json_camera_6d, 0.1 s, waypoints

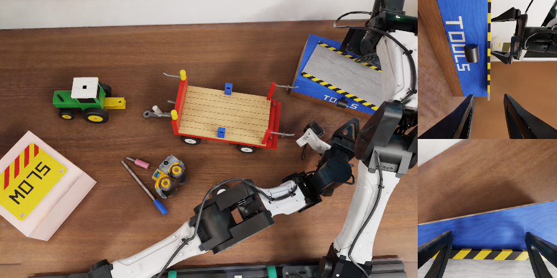R 417 -230 936, 21 -3 98, 87 47 -17, 85. L 358 -34 874, 50 -81 32, 0 -37 -93, 36. Camera 898, 0 -36 -93
{"right": {"position": [0.417, -0.230, 0.936], "rotation": [0.451, -0.884, -0.122, 0.868, 0.467, -0.168], "gripper": 0.085}, "left": {"position": [0.358, -0.034, 0.874], "rotation": [-0.867, -0.463, 0.185, -0.001, -0.368, -0.930], "gripper": 0.036}}

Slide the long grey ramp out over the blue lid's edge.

{"right": {"position": [0.411, -0.216, 0.933], "rotation": [0.465, -0.882, -0.075, 0.864, 0.471, -0.179], "gripper": 0.085}, "left": {"position": [0.358, -0.034, 0.874], "rotation": [-0.867, -0.464, 0.183, -0.001, -0.365, -0.931], "gripper": 0.036}}
